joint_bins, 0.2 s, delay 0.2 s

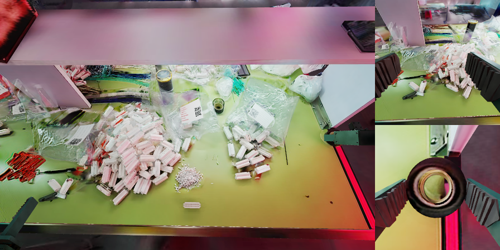R joints -70 72 113 -59 15 60 -16, 623 -472 44, 43 1 -90, 0 -100 0, 67. L joints 117 97 -90 -121 27 28 -23, 356 465 262, 92 -2 -38, -2 -100 -2, 80. Camera 324 83 658, 50 2 -87, 2 -100 -2

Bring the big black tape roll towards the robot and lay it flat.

116 125 117 108 131 131 135 84 128 128 128 128 128 128 128 255
